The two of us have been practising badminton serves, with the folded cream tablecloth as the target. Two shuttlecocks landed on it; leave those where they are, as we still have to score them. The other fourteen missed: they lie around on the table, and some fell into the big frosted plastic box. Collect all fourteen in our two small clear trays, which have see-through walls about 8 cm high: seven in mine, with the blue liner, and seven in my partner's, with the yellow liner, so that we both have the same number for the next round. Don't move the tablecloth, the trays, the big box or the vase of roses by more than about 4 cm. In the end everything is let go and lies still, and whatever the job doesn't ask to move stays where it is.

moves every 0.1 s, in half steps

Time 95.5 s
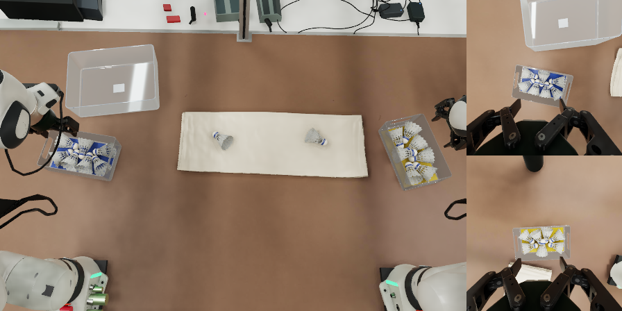C571 R660759356500600500522500402088e645638249 L360760358500600500600500503088e362640248

L503504499
hold
hold
hold
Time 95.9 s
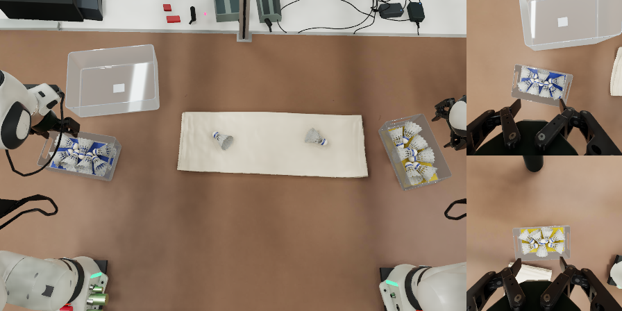C571 R660759356500600500522500402088e645638249 L360760358500600499600500503088e362641248

L498500504
hold
hold
hold
hold
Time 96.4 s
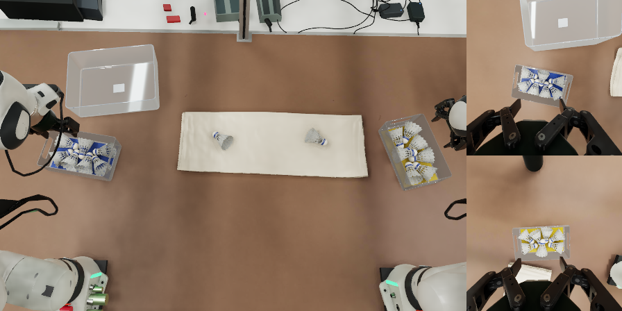C571 R660759356500600499522499402088e645638249 L360760358500600500600500503088e362641248

hold
hold
hold
hold
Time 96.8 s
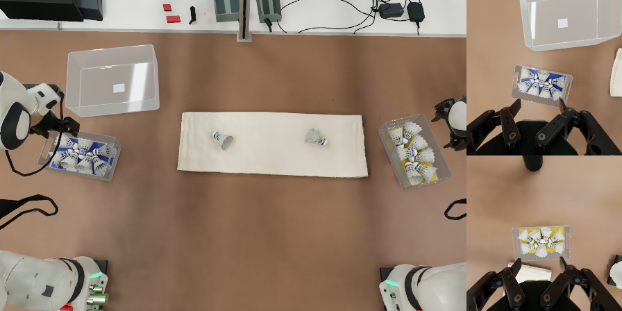C571 R660759356500600499522499402088e644638249 L360760358500600500600500503088e362641248

hold
hold
hold
hold
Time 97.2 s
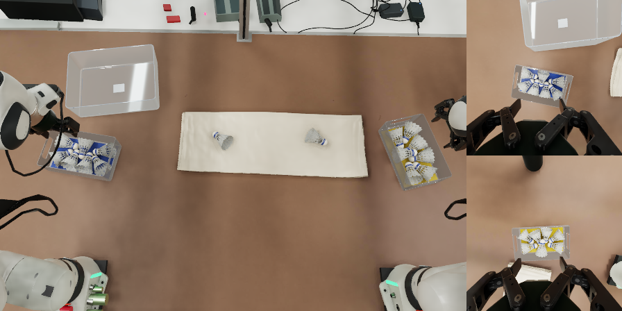C571 R660759356500600499522499402088e644638249 L360760358500600500600500503088e362641248

hold
hold
hold
hold
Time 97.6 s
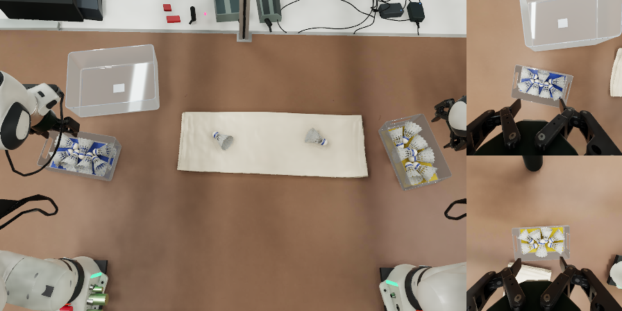C571 R660759356500600499522499402088e644638249 L360760358500600500600500503088e362641248

done
